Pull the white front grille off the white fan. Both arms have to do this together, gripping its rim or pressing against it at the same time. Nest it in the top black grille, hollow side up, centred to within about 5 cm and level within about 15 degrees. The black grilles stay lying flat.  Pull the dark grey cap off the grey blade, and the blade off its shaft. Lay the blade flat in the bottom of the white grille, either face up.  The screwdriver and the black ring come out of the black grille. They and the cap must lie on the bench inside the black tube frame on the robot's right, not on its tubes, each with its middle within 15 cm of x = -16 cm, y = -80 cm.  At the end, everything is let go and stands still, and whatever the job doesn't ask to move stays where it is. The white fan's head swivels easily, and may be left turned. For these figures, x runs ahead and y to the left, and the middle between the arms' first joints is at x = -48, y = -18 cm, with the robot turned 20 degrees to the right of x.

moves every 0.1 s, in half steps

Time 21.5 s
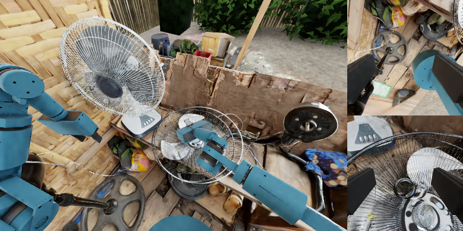C549 R502639347468567567590500543072e568578235 L401609313502600502599499490072e388583258

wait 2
R498512500
R498522500
R498528502
R498528502e497490508
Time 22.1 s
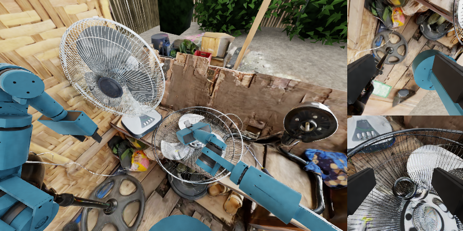C549 R501643348467567566590500544072e566577235 L401609313502600502599499490072e388583258

R498528500e497490510
R502522502
R502524502
R500526502
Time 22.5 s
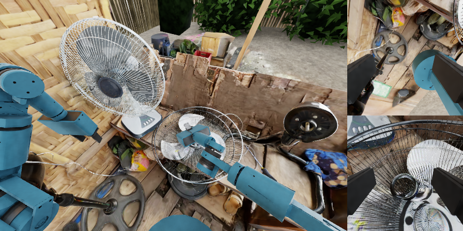C549 R501649348468567567590500544072e564575235 L401609313502600502599499490072e388583258

R498528500
R498528500
R498520500e480486504
R498520500
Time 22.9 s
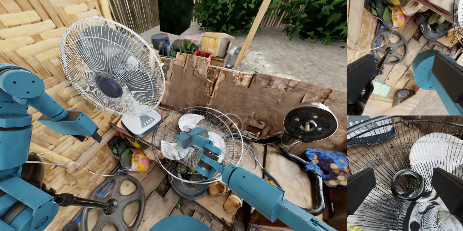C549 R500654348467567566590501544072e557573235 L401609313502600502599499490072e388583258

R502524502
R502520496502500498500
R500514504
R498508504500498498495e520484530
